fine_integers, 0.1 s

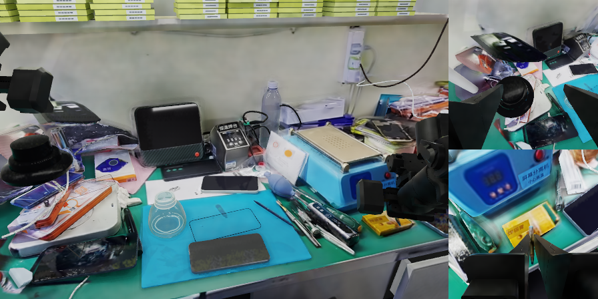R 441 -375 57, 56 -5 -83, -8 -100 0, 4. L 356 308 287, 76 -1 -65, -1 -100 1, 85. Camera -71 -80 453, 88 10 -46, 12 -99 0
44065,-37491,5697,29734,-1242,9129,429,35641,30840,28671,28386,-95,13169,8458

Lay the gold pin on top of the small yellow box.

45385,-37702,5109,29768,-1151,9117,0,35642,30815,28678,28381,-108,13171,8458
